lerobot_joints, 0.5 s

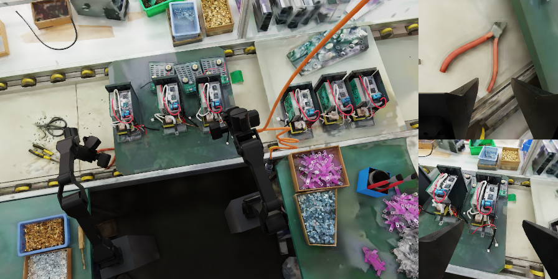R joints 1 70 74 -45 1 -1, 350 -305 353, 75 -1 -66, 1 -100 2, 86. L joints 3 137 106 -64 20 42, 435 268 66, -7 -35 -94, -61 -73 31, 48. Camera -48 -95 1468, 29 -9 -95, -31 -95 0
{"right_j1.pos": 0.6, "right_j2.pos": 69.6, "right_j3.pos": 73.6, "right_j4.pos": -45.0, "right_j5.pos": 0.9, "right_j6.pos": -1.1, "right_grip.pos": 100, "left_j1.pos": 2.9, "left_j2.pos": 136.9, "left_j3.pos": 106.1, "left_j4.pos": -64.3, "left_j5.pos": 19.9, "left_j6.pos": 41.7, "left_grip.pos": 56}

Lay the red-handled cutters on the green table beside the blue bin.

{"right_j1.pos": 0.6, "right_j2.pos": 69.6, "right_j3.pos": 73.6, "right_j4.pos": -45.0, "right_j5.pos": 0.9, "right_j6.pos": -1.1, "right_grip.pos": 100, "left_j1.pos": 1.5, "left_j2.pos": 139.7, "left_j3.pos": 108.3, "left_j4.pos": -64.1, "left_j5.pos": 20.5, "left_j6.pos": 41.4, "left_grip.pos": 56}
